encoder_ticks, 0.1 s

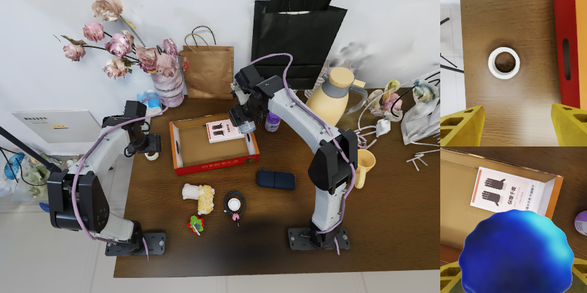R joints 31 111 106 -63 0 6, 391 -75 195, 32 20 -92, 43 -90 -5, 58. L joints -7 87 64 -51 -2 -9, 320 278 125, 28 1 -96, 5 -100 0, 58. Camera -133 6 919, 49 1 -87, -3 -100 -2
2402,3313,3256,1336,2042,2115,58,1969,3040,2777,1469,2021,1942,58

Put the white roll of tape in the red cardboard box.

2452,3548,3607,1046,2086,2320,54,1973,3080,2731,1549,2021,1948,52
